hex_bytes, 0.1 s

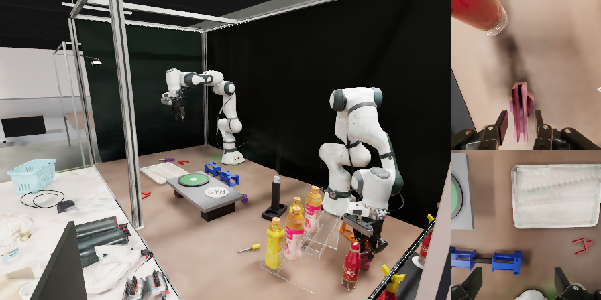R -328 306 1812, 10 99 12, -61 -3 79, 87. L 570 686 863, 1 100 0, -39 1 92, 38. Camera 755, 0 28 96, 100 0 0

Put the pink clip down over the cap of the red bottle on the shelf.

80080080080080080000D7FF80182580080080091F
